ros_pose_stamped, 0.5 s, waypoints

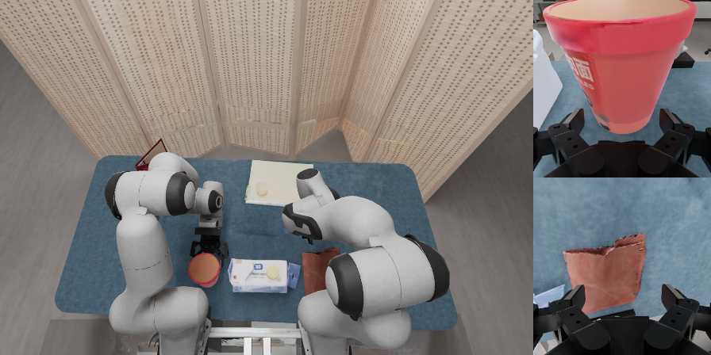R 267 -256 132, -35 -27 -90, 3 -96 28, 85. L 203 183 24, -89 4 -44, 5 100 0, 85. Camera -137 -27 1261, 52 -1 -86, -1 -100 1
right_pose: {position: {x: 0.2675, y: -0.2563, z: 0.1319}, orientation: {x: 0.974, y: -0.009, z: -0.177, w: 0.140}}
right_gripper: {position: 0.0850}
left_pose: {position: {x: 0.2027, y: 0.1826, z: 0.0244}, orientation: {x: -0.019, y: -0.850, z: -0.013, w: 0.527}}
left_gripper: {position: 0.0850}

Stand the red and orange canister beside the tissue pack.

right_pose: {position: {x: 0.2675, y: -0.2564, z: 0.1319}, orientation: {x: 0.974, y: -0.009, z: -0.177, w: 0.140}}
left_pose: {position: {x: 0.2684, y: 0.1813, z: 0.0780}, orientation: {x: -0.019, y: -0.843, z: -0.013, w: 0.537}}
